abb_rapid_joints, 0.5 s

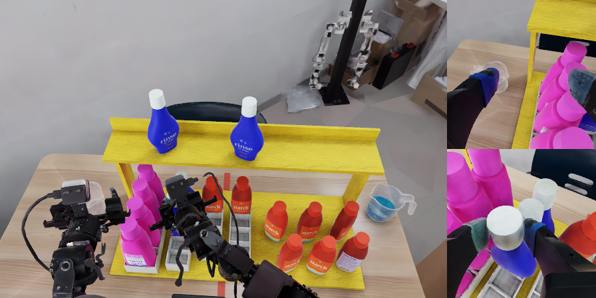R joints 33 -1 -58 81 22 -27 -27, 377 126 218, 76 47 -45, 52 -85 0, 31. L joints 9 -25 -21 128 -26 10 45, 322 280 312, 93 19 -31, 20 -98 0, 66. Camera -79 -25 940, 65 4 -76, 5 -100 0
T_ROB_R: MoveAbsJ [32.7,-1.3,-58.0,81.1,22.1,-27.0,-26.9], vmax, fine, tool0;
T_ROB_R: g_MoveTo 31.1;
T_ROB_L: MoveAbsJ [9.0,-24.8,-20.8,127.6,-26.1,9.8,44.9], vmax, fine, tool0;
T_ROB_L: g_MoveTo 66.1;

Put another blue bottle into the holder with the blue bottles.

T_ROB_R: MoveAbsJ [30.3,1.0,-57.9,85.6,21.8,-28.7,-25.8], vmax, fine, tool0;
T_ROB_R: g_MoveTo 0.0;
T_ROB_L: g_MoveTo 67.4;
